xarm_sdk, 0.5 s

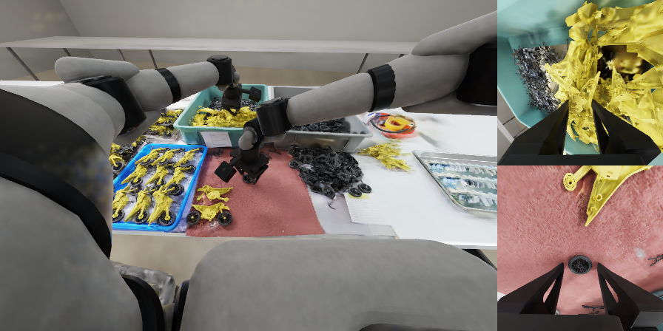R 384 56 15, -1 0 -100, 71 71 0, 55. L 683 114 100, 42 -5 -90, -90 10 -43, 37. Base. Camera 64 62 395, 70 -1 -72, -1 -100 1
right.set_servo_cartesian([384.3, 55.6, 14.7, -179.8, -0.4, 135.2])
right.set_gripper_position(520)
left.set_servo_cartesian([683.3, 114.0, 99.8, -154.7, -0.1, -96.4])
left.set_gripper_position(350)
base.move(0.0, 0.0, 0.0)

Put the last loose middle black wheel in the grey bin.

right.set_servo_cartesian([384.6, 56.3, 14.4, -180.1, -0.6, 135.2])
right.set_gripper_position(191)
left.set_servo_cartesian([683.7, 114.8, 95.7, -154.5, 0.1, -96.1])
left.set_gripper_position(571)
base.move(-0.2, 0.1, 0.0)
